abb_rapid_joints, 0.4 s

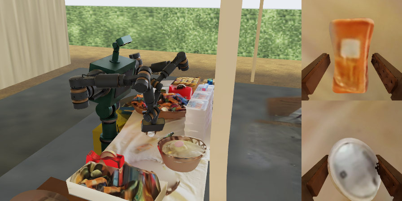R joints 16 99 113 91 36 19 -143, 261 4 21, -30 50 -81, 86 51 -1, 48. L joints -25 80 33 -130 -98 46 54, 178 159 28, -30 -10 -95, -32 95 0, 50. Camera 865 -1682 906, -32 88 -34, 94 34 0
T_ROB_R: MoveAbsJ [16.1,99.3,113.4,91.4,35.8,18.6,-142.7], vmax, fine, tool0;
T_ROB_R: g_MoveTo 47.9;
T_ROB_L: MoveAbsJ [-25.3,79.8,33.3,-130.0,-97.9,45.8,53.5], vmax, fine, tool0;
T_ROB_L: g_MoveTo 49.6;

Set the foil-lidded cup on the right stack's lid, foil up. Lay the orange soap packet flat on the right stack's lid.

T_ROB_R: g_MoveTo 34.2;
T_ROB_L: MoveAbsJ [-35.8,73.7,23.6,-129.0,-113.1,48.8,42.5], vmax, fine, tool0;
T_ROB_L: g_MoveTo 35.7;
